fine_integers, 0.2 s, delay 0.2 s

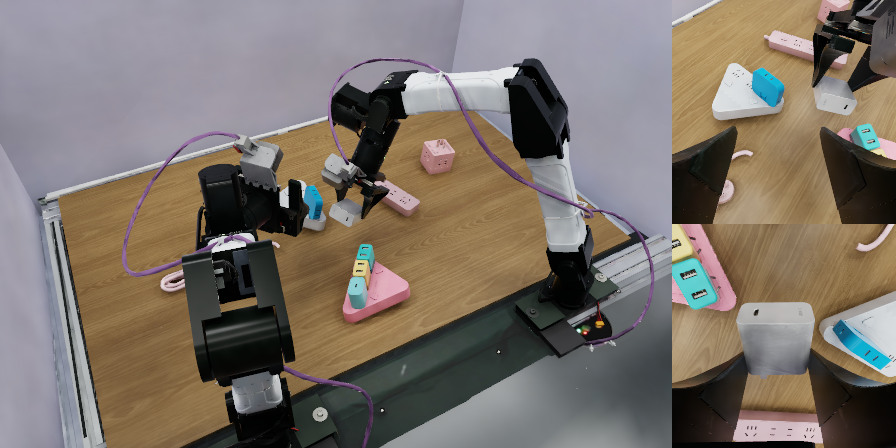R 323 -11 113, -18 53 -83, 87 47 11, 52. L 331 125 178, 57 -79 -22, -80 -60 8, 78. Camera -342 371 837, 62 -33 -71, -46 -89 1
32284,-1145,11293,-13191,-22963,-5384,5226,33138,12466,17750,18717,-8680,14422,7841

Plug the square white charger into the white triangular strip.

31638,3494,18428,-9690,-21388,-8621,3960,28093,9114,21099,14983,-11831,18493,7855
